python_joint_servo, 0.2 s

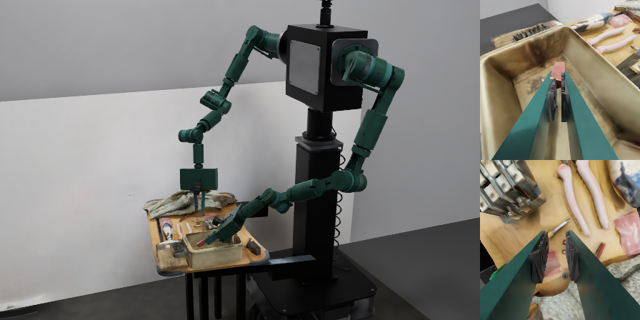R joints -61 83 56 -55 33 64 -25, 426 -111 83, 8 27 -96, 86 -50 -7, 20. L joints 69 87 -35 -49 28 24 -64, 457 130 66, 62 -40 -68, -55 -84 -1, 6. Camera 900 1677 966, -32 -88 -34, -94 34 0
right.servo_j([-1.062, 1.451, 0.974, -0.952, 0.572, 1.110, -0.428])
right.gripper.move(0.020)
left.servo_j([1.205, 1.525, -0.607, -0.861, 0.486, 0.415, -1.117])
left.gripper.move(0.006)

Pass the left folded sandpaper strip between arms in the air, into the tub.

right.servo_j([-1.043, 1.431, 0.947, -0.850, 0.700, 1.019, -0.843])
right.gripper.move(0.019)
left.servo_j([1.201, 1.572, -0.661, -0.739, 0.613, 0.320, -1.191])
left.gripper.move(0.000)
